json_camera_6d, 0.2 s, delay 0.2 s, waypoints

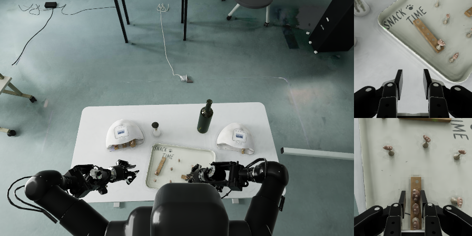R 62 323 1175, -44 30 85, 30 -84 45, 24. L -221 271 1151, 53 4 84, 56 73 -39, 32. Camera 1235, 0 -47 -88
{"right": {"position": [0.062, 0.323, 1.175], "rotation": [-0.845, -0.455, -0.280, 0.304, -0.840, 0.450], "gripper": 0.024}, "left": {"position": [-0.221, 0.271, 1.151], "rotation": [0.634, -0.680, -0.368, 0.559, 0.732, -0.390], "gripper": 0.032}}

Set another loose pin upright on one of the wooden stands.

{"right": {"position": [0.102, 0.270, 1.181], "rotation": [-0.864, -0.386, -0.322, 0.214, -0.862, 0.460], "gripper": 0.026}, "left": {"position": [-0.220, 0.272, 1.151], "rotation": [0.633, -0.681, -0.368, 0.560, 0.731, -0.389], "gripper": 0.031}}
